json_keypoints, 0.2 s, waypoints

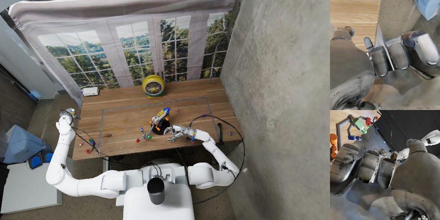R 345 -70 231, -48 85 -24, -85 -52 -12, 30, tips -37 -146 238, -36 -184 238, -11 -149 138, 8 -150 135, 27 -154 126. L 569 624 229, 10 -7 -99, 64 77 1, 25, tips -53 150 232, -51 182 232, -27 152 133, -6 155 129, 17 164 122. Camera -182 -35 1406, 55 -3 -84, -7 -100 -1
{"right": {"points": [402.7, -171.0, 260.0, 366.3, -56.8, 234.5, 324.2, -82.3, 228.3], "thumb": [-37.3, -145.7, 238.0], "index": [-35.5, -184.2, 238.4], "middle": [-11.1, -148.7, 138.0], "ring": [8.4, -149.7, 135.2], "little": [27.5, -154.4, 126.1]}, "left": {"points": [557.2, 631.6, 347.9, 583.4, 640.9, 229.0, 554.3, 606.3, 228.5], "thumb": [-52.7, 149.5, 232.2], "index": [-51.0, 182.2, 232.0], "middle": [-26.5, 151.8, 133.2], "ring": [-5.7, 155.1, 129.0], "little": [16.7, 163.7, 121.9]}}

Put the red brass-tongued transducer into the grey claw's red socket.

{"right": {"points": [402.5, -170.9, 259.9, 367.2, -56.1, 234.4, 323.2, -82.8, 228.0], "thumb": [-37.3, -145.8, 238.0], "index": [-35.3, -183.6, 238.3], "ring": [8.4, -149.7, 135.3]}, "left": {"points": [537.5, 643.9, 319.9, 564.0, 651.0, 200.7, 533.5, 613.8, 201.4], "thumb": [-52.6, 149.7, 232.1], "index": [-50.9, 181.9, 231.9]}}
